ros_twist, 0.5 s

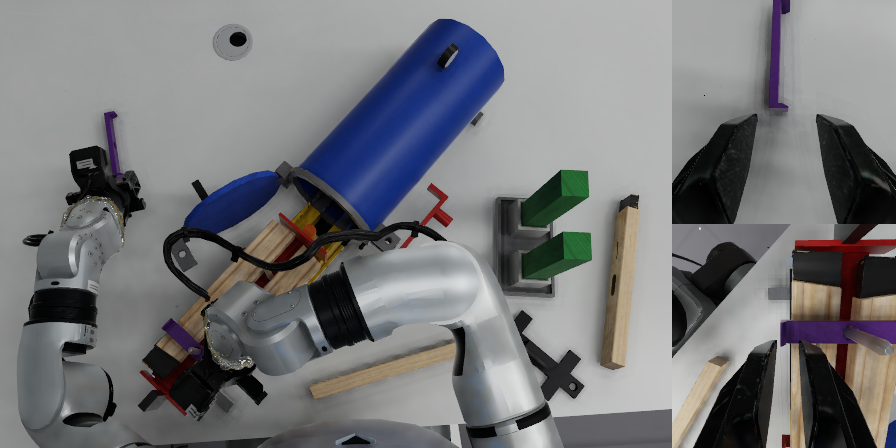R 123 136 127, -25 27 -93, 69 72 3, 13. L 380 298 44, 63 11 -77, 19 -98 1, 36. Camera 123 12 839, 23 -1 -97, -4 -100 0

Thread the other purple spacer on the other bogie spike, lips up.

right_twist: {linear: {x: 0.007, y: -0.005, z: 0.048}, angular: {x: 0.00, y: 0.00, z: 0.00}}
right_gripper: {position: 0.014}
left_twist: {linear: {x: 0.024, y: 0.005, z: -0.030}, angular: {x: 0.00, y: 0.01, z: 0.00}}
left_gripper: {position: 0.036}
